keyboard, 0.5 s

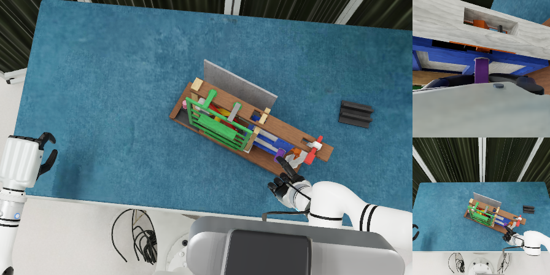R 187 979 154, -33 26 91, 30 94 -16, 16, tips -9 82 131, -8 122 137, -15 90 84, -33 89 79, -52 94 76. L -369 918 175, 38 79 49, 8 -55 83, 15, tips -8 73 133, -5 113 140, 6 84 87, 23 85 82, 42 91 79. Camera 1118, 0 98 21, 100 0 0

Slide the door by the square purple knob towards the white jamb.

R> d11 s7 x16 L> z6
